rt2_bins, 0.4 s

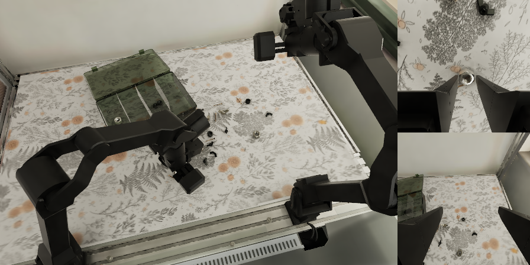R 353 -315 294, 76 -2 -65, -3 -100 -1, 86. L 188 4 21, 0 0 -100, -90 -44 0, 28. Camera -119 7 716, 52 -12 -84, -23 -97 0

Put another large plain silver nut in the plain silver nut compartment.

0 128 128 128 128 128 128 0 128 128 124 128 128 128 167
